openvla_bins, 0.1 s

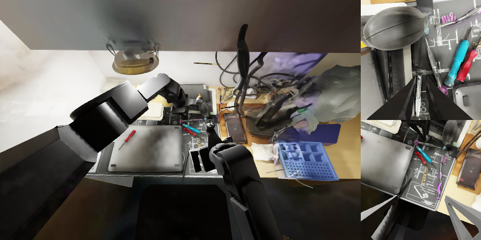R 95 110 473, -16 10 98, 94 -28 18, 99. L 29 -30 680, 36 51 78, -15 86 -49, 21. Base. Camera 594, 1 -50 -87

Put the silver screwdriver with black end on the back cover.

128 128 128 128 128 128 252 128 128 128 128 128 128 51 128 128 128
